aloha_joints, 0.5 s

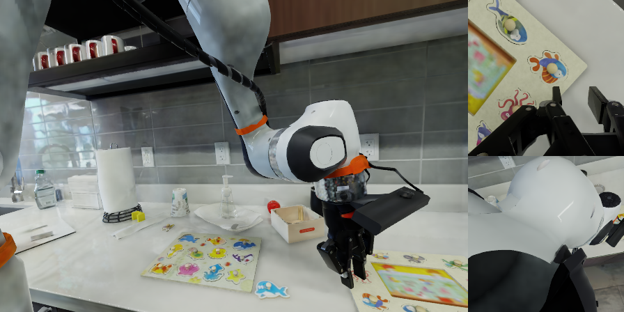R joints -24 18 -15 -137 1 160 -90, 403 -347 57, 4 -13 -99, -77 63 -11, 31. Camera -8 -313 352, 88 46 -11, 46 -89 -7
[-0.415, 0.316, -0.263, -2.384, 0.010, 2.797, -1.566, 0.36]

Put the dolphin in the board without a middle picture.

[-0.254, 0.161, -0.314, -2.560, -0.011, 2.734, -1.099, 0.36]
